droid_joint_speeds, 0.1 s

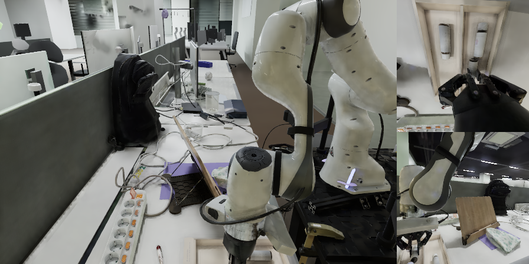R joints 16 39 23 -121 -41 156 67, 420 373 26, 5 0 -100, -7 100 0, 22. Camera 488 801 604, 4 -92 -40, -100 -5 0

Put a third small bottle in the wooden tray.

[-0.02, 0.00, 0.02, 0.00, -0.09, -0.01, 0.07, 1.00]
